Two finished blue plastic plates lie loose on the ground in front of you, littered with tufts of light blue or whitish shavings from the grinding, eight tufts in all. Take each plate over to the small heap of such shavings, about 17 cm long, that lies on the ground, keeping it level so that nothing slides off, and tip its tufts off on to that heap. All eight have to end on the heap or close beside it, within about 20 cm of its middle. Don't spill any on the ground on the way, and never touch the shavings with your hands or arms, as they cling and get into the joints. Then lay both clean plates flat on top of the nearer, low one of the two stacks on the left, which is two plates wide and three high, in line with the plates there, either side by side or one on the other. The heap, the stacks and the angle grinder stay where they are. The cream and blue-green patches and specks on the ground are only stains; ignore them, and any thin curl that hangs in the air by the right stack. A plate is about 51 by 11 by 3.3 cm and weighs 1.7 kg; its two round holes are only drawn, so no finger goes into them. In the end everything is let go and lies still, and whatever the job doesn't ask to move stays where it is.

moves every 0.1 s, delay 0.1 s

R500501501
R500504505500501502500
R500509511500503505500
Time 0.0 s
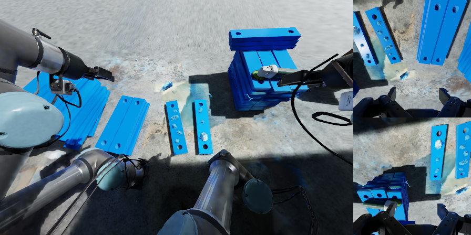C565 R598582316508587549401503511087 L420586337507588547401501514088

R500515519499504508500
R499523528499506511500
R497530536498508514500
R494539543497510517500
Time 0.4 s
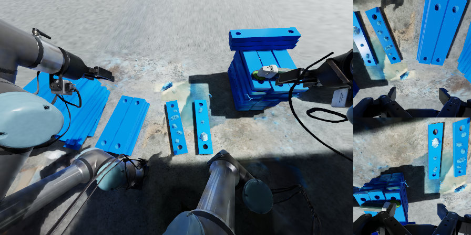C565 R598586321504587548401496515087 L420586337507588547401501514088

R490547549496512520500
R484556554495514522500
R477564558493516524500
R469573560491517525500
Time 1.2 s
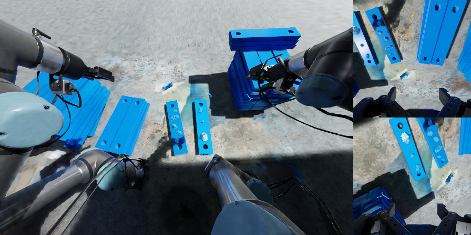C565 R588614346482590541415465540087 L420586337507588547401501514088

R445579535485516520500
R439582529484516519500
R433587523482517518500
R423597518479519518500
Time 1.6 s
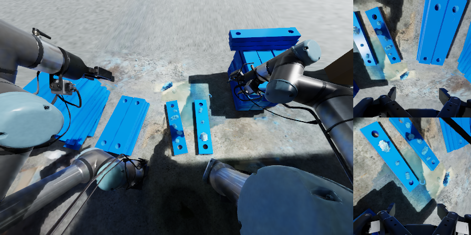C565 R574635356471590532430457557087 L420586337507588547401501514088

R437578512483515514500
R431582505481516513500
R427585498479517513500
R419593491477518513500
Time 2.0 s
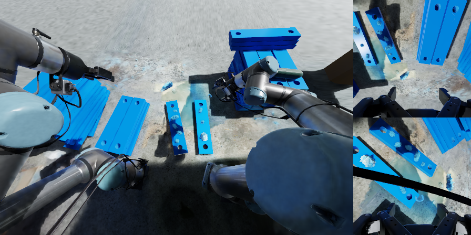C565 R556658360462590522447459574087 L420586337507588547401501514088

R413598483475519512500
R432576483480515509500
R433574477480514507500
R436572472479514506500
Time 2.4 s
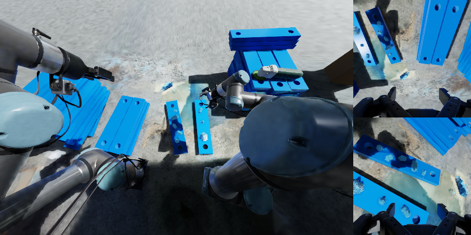C565 R537679357456589511462470588087 L420586337507588547401501514088

R434573466478514505500
R435573462478514504500
R440568460479513503500
R447560460481512502500
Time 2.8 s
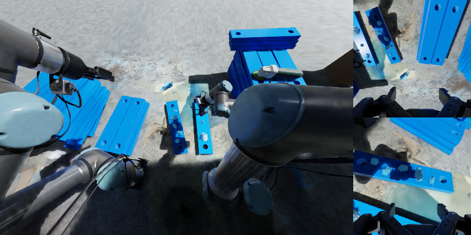C565 R522696350452588501474485595087 L420586337507588547401501514088

R456551464484510502500
R465540469487508501500
R475529477491506501500
R484519485494504500500
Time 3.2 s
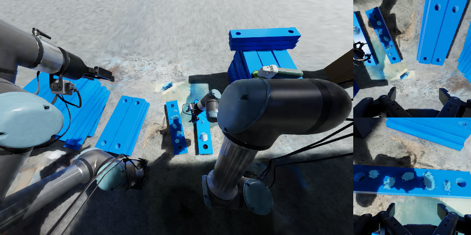C565 R512707342451587494481496598087 L420586337507588547401501514088

R491511491497502500500
R495506495
R497503497
R499502498
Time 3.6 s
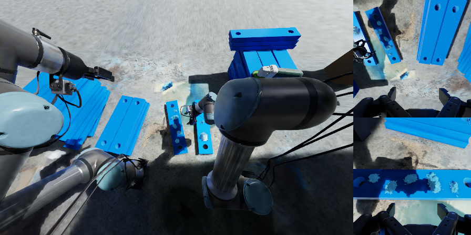C565 R509710340451587492484500599087 L420586337507588547401501514088

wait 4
L501501502
L505505506499498498500
L511512513499496496500
L519521522497492493500
L527531530496489490500
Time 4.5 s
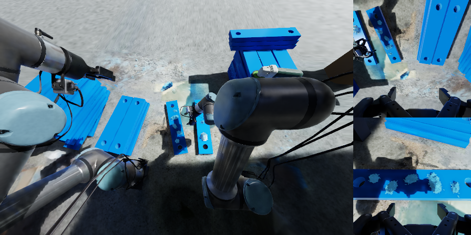C565 R509710339451587492484500599087 L421587338508588547401502512088

L534541537495486487500
L541552543494483485500
L547562547492480483500
L551573548491477481500
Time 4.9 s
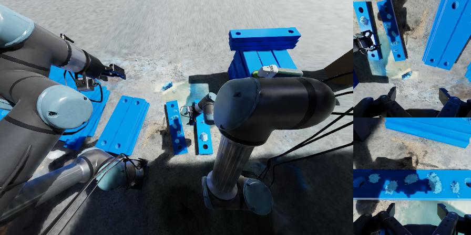C565 R509710339451587492484500599087 L428596346511589545401512501088

L554583548489474479500
L555593545488472478500
L555601540486470477500
L554608533485469476500
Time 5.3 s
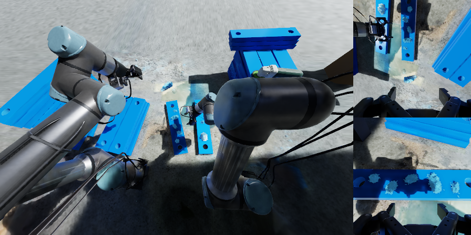C565 R509710339451587492484500599087 L442618359518590539408530475088

L552614524483467476500
L549618515481466476500
L545620505480465477500
L541619495479465477500
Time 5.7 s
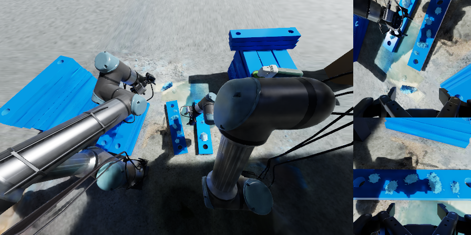C565 R509710339451587492484500599087 L453642365525591534423540450088

L536617485478465478500
L530612476477465479500
L525606468476465480500
L520599461476466481500
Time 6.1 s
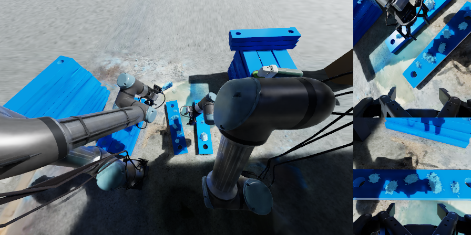C565 R509710339451587492484500599087 L462670363534591526450540424088

L516591455476467483500
L512582451477469484500
L508572449477470486500
L505562449478473487500
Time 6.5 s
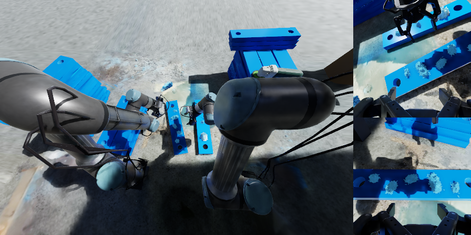C565 R509710339451587492484500599087 L466695352542589518482527405088

L503553450479475489500
L501544453481478490500
L500536457483481492500
L499528463486484494500
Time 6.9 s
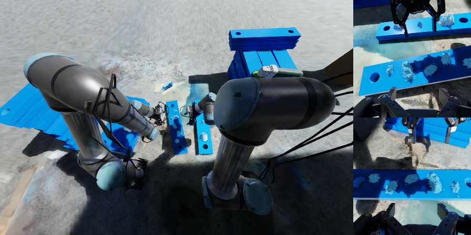C565 R509710339451587492484500599087 L467708340547588512504511401088

L499521470488487495500
L500515478492491497500
L500509486494494498500
L501505492497497499500
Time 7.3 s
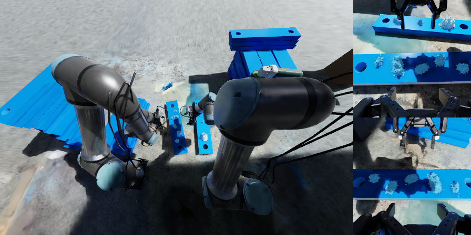C565 R509710339451587492484500599087 L466712334549587509514502401088

L501503496
L501501498
L501501498
hold
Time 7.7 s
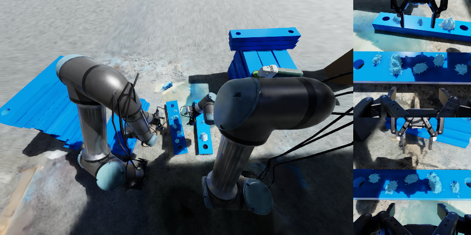C565 R509710339451587492484500599087 L466713333549587508516500401088

hold
R500506501500500500460 L502506499
R501512501500500500460 L503512500
R501517502500500500460 L504518501
R502521502 L505521502500499500500
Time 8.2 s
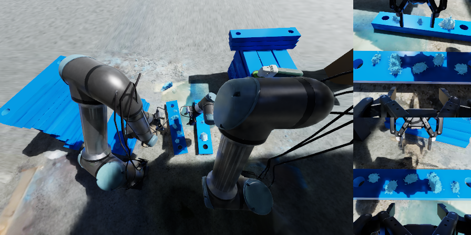C565 R509712340451587492484500599080 L467715332549587508516500401088

R501523502500500500460 L504523502
R500524501500500500460 L504524501
R500525500500500500460 L503524501
R499525500500500500460 L503523501
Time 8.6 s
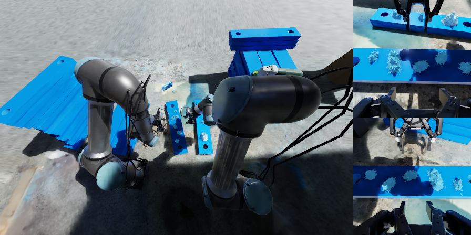C565 R509717340451587492484500599044 L468720333549587508517500401088

R498525499500500500460 L503523501
R497524499500500500467 L503523501
R496523499500500500481 L504522501
R497518499500500500491 L503518501
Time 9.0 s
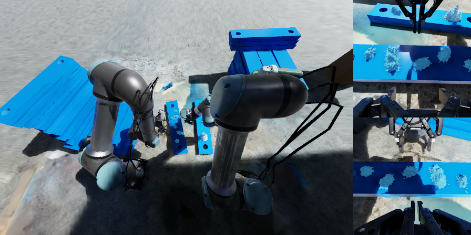C565 R509722340451587492484500599007 L468725333549587508517500401088

R497517499500500500494 L504517501
R497516499 L504516501
R497512499 L503512501
R496512499 L503511501
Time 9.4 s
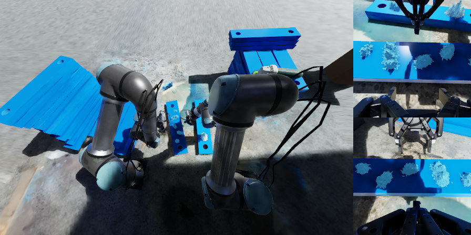C565 R508727340451587492484500599000 L469730333549587508517500401088

R496511499 L504511501
R496510499 L503509501
R496510498 L504509501
R496509498 L504509501
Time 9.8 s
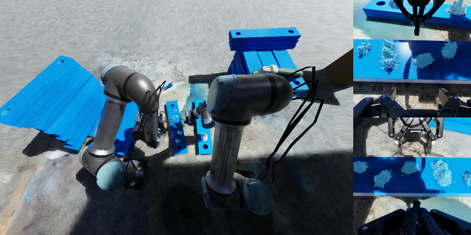C565 R508729340451587492484500599000 L470732333549587508517500401088

R495509498 L505509501
R496507499 L504507501
R496507499 L504506501
R496506499 L504506501
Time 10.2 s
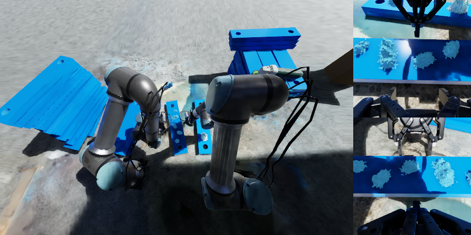C565 R507731340451587492484500599000 L470734333549587508517500401088

R496506499 L504505501
R496506499 L504505501
R495505499 L504504501
R495504498 L505504501
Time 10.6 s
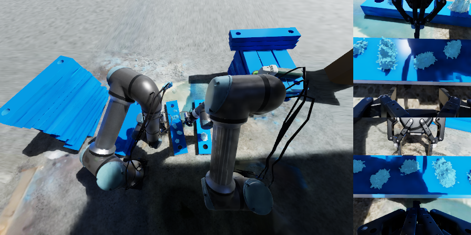C565 R506732339451587492484500599000 L471735333549587508517500401088

R495504498 L505503501
R496503498 L504503501
R496502499 L504502501
R496502499 L504501501
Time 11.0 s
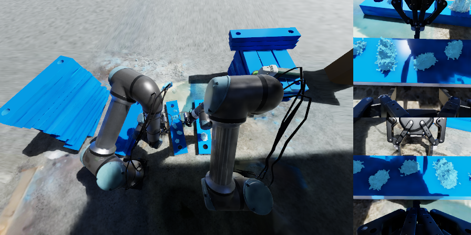C565 R505733339451587492484500599000 L472736334549587508517500401088

R496501499 L504500501
R496500499 L503500501
R497500499 L503499501
R497499499 L503498501
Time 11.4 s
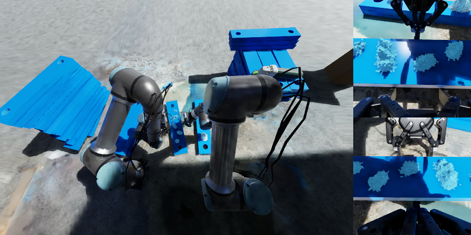C565 R504733339451587492484500599000 L473736334549587508517500401088

R497498499 L503498501
R497498499 L503497501
R498497499 L503496502500500499500
R498497499 L503496502
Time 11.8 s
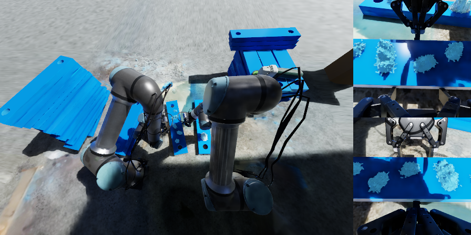C565 R504733339451587492484500599000 L474736334549587508517500401088

R498498499 L502497501
R499498499 L502497501
L502498501
L502498501
L502498502
L501498502
L501498502
L501498502
R499500499 L502498501
L502498501
L502498502
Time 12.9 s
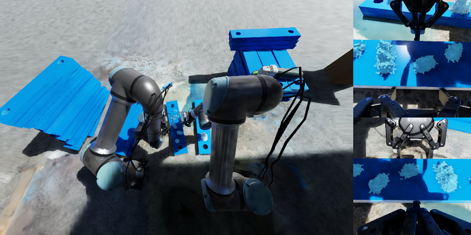C565 R503732339451587492484500599000 L474735334549587508517499401088

R498500499 L502498502
R498500499 L502498502
R498500499 L503498502
R498500499 L503498502
R498500499 L503498502
R498500499 L503498502
R498500499 L503498502
R498500499 L503498502
R498500499 L503498502
R498500499 L502498502
R498500499 L502498502
R498500499500499501500 L503498502
R498500499 L503497502
R497500499 L503497502
R497499499 L503496502501501499500
R497498499 L504495502
R497497499 L504494502
R497495499 L504492503
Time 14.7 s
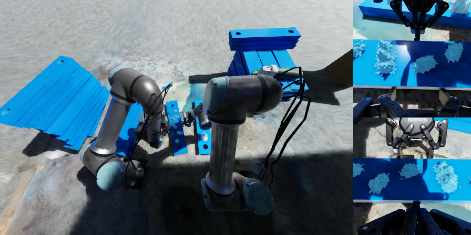C565 R503732339451587492483500599000 L474735334549587508517499401088

R497493499 L504490503
R497492499 L505489503
R497492499 L505489503
R497494499 L505490503
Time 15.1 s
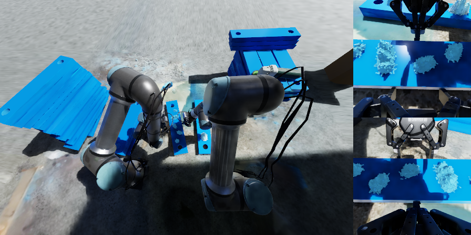C565 R503730339451587492483500599000 L474734334549587508517499401088

R496496499 L504492503
R496497499 L504494503
R496498499 L504495503
R496499499 L504495503
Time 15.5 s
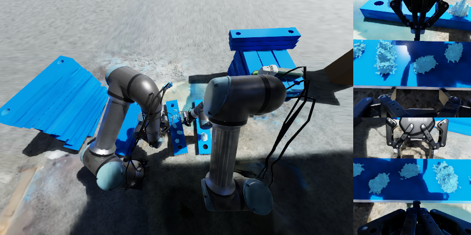C565 R503730339451587492483500599000 L474733334549587508517499401088

R496499499 L504496502
R496499499 L504496502
R496499499 L505496503
R495497501 L503494504
R494495502 L502492506
R492491505500501501500 L500488510502502498500
R489488508 L497485513502502498500
R486484511500502502500 L494481517501503498500
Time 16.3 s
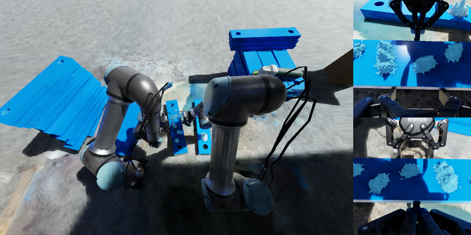C565 R503729339451587492484500599000 L473732334549587508516500401088

R484481514 L492478520501503498500
R480477518500503502500 L488474524501503498500
R478473521500503501500 L486471527501504498500
R475469524500504501500 L483466531501504499500
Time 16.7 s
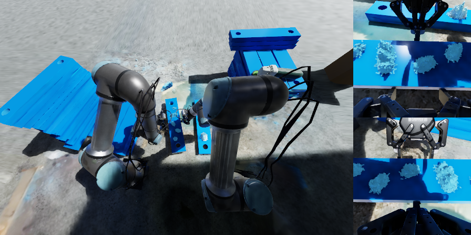C565 R500725342450587493486500599000 L471728338549587507514500401088

R473465527500504501500 L481463534501505499500
R471462529500504501500 L479460536501505499500
R470461530500504501500 L478459537501505498500
R469460530500505501500 L477458538501505498500
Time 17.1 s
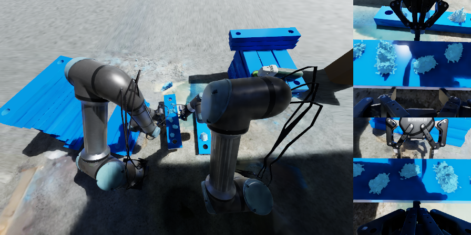C565 R495717350450587495490500599000 L465720346549587505510500401088

R468459531500505501500 L477457538501505498500
R468459531501505502500 L477457538501506498500
R468459531501505502500 L477456538501506498500
R469460530500504501500 L478458537500506498500
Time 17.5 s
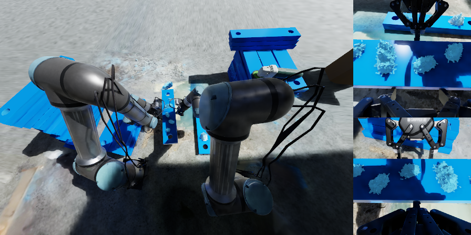C565 R488708357450587497494500600000 L458711355550587503506500400088

R470461529500504501500 L479459535500505498500
R472464527498503501500 L482462533498504499500
R475466525497503501500 L484464531497504499500
R478469523496502501500 L487467528496503499500
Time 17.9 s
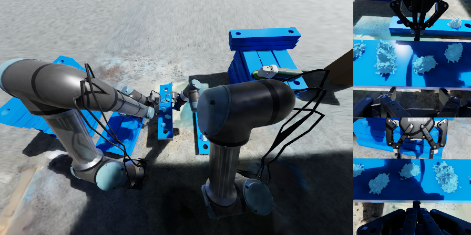C565 R483700363450587498498501600000 L453704362550587500503499400088

R480471521494502501500 L490469526494503498500
R482474519493502501500 L493472523493503498500
R484477518491501501500 L495475521491502498500
R487480516489501502500 L498478518490501498500
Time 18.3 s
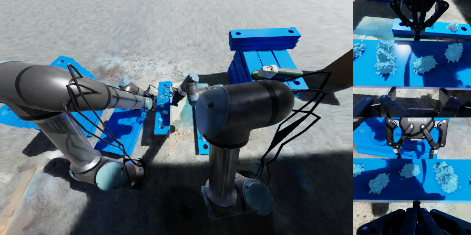C565 R480694369450587495500506600000 L450698368550587494500493400088

R490484514488500502500 L500480516489501498500
R500500500500500500500 L500500500500500500500
R500500500 L500500500500500500500
R500503496 L499508493
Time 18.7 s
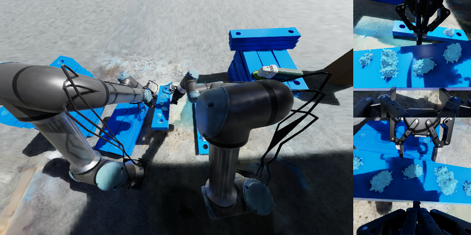C565 R480692370450586493500508600000 L450694371550586488499487401088

R501506493 L499507493
R501506494 L500504495
R500505495 L500503497
R500503497 L500502498
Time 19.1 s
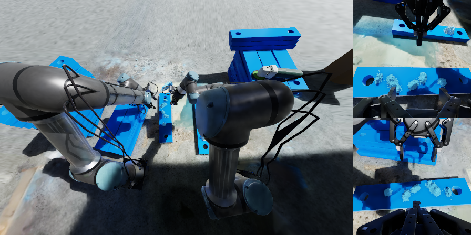C565 R480693368450586493500508600000 L449695370550586489499488401088

L501501499
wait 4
R503503500 L497505497501500500500
R506506499 L494509494503499500500
R508509498499499500500 L491513491504499500500
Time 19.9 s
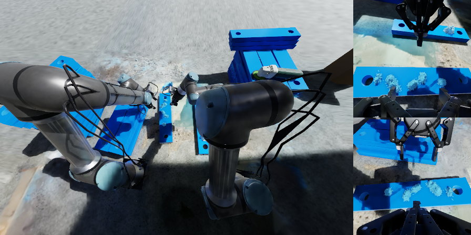C565 R480694368450586493500508600000 L449696369550586489499488401088

R510514496 L490516490505498500500
R511517494500499500500 L488518490504498500500
R511520492501498500500 L488519489504498500500
R510520492 L488518490503498500500
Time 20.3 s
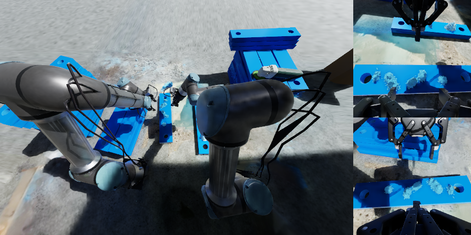C565 R482696367450587493500508600000 L448699367550586493500492400088

R509521491502498500500 L489519489503498500500
R508522491503498500500 L489519489503498501500
R508522491503498500500 L490520489503498501500
R508523491503498500500 L490520489503497501500
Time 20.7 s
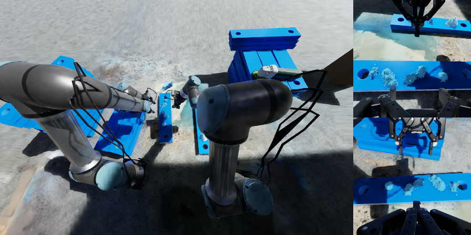C565 R484701365450587494498505600000 L445704364550587496501494400088

R507520492 L491518490503498500500
R505520491502499500500 L493518490503497500500
R503521491503499500500 L494518490503498500500
R502522491503498500500 L496519489503497500500
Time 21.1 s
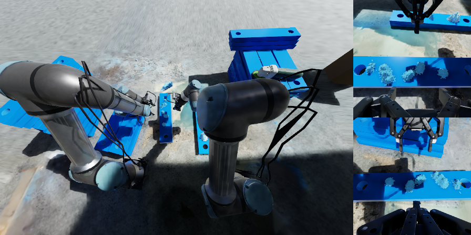C565 R485706363450587496497503600000 L444709361550587499503497400088

R501523490503498500500 L497520488503498500500
R501520491 L497517490503498500500
R500521493 L499518493
R500522495 L500519496
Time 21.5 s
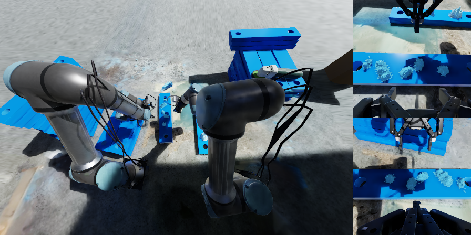C565 R486710361451587497495500600000 L443713359550587502505499400088

R500524497 L500522498
R499524498 L501522499
R499525499 L501523500
R498525499 L501523500
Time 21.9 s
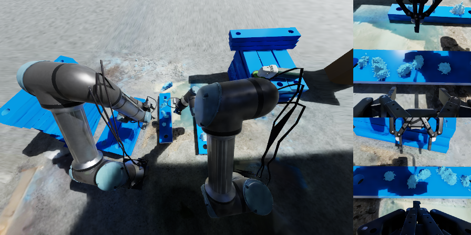C565 R486716360451587497495500600000 L443719358550587503505500400088

R498525500 L502524501
R498525500 L502523501
R498525500 L503523501
R497525500 L503523501
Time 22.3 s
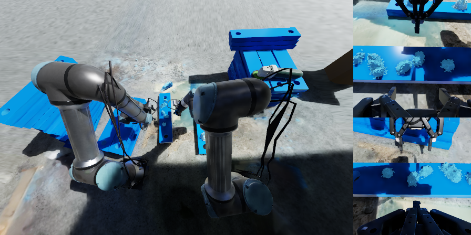C565 R485721360451587497495500600000 L444724358550587503505500400088

R497524500 L503522501
R497519500 L503518501
R497518500 L503516501
R497517500 L503515501
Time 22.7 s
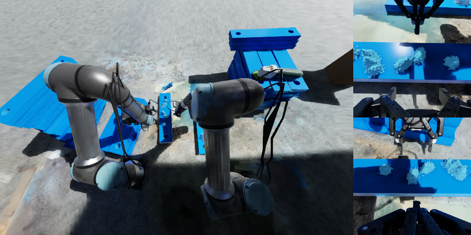C565 R484726360451587497495500600000 L444729358550587503505500400088

R497513500 L502511501
R497513500 L503511501
R497512500 L503511501
R497511500 L503509501
